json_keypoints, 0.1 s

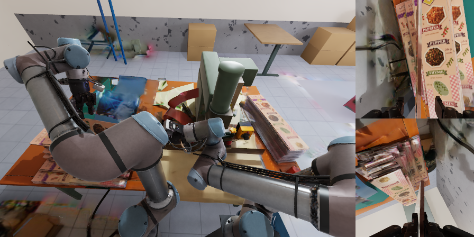R 290 198 361, 5 90 -42, -92 21 34, 8. L 390 519 411, -37 1 -93, 90 -23 -37, 51. Camera -87 72 920, 68 1 -73, 4 -100 2
{"right": {"points": [284.3, 89.7, 412.1, 303.5, 195.3, 356.6, 277.5, 201.3, 366.1]}, "left": {"points": [434.6, 517.6, 521.8, 421.5, 511.1, 397.6, 358.0, 527.5, 423.5]}}

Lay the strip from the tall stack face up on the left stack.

{"right": {"points": [284.6, 89.6, 412.1, 299.9, 196.1, 357.9, 281.5, 200.3, 364.7]}, "left": {"points": [430.2, 521.1, 508.4, 417.0, 512.8, 384.3, 353.8, 529.6, 409.8]}}
